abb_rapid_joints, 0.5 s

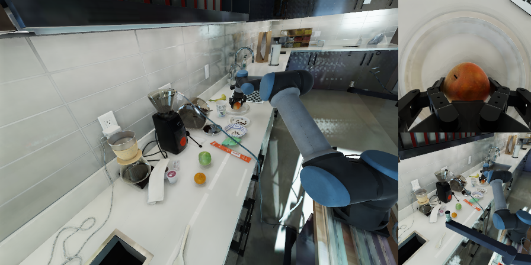R joints -236 -25 41 -121 -88 -5, 638 -680 30, 16 -20 -97, -77 -64 0, 65. Camera 288 525 591, 44 -72 -54, -88 -47 -8
MoveAbsJ [-235.5,-24.7,41.2,-121.4,-88.5,-5.3], vmax, fine, tool0;
g_MoveTo 64.8;

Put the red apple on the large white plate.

MoveAbsJ [-235.5,-24.7,41.2,-121.3,-88.5,-5.3], vmax, fine, tool0;
g_MoveTo 84.8;
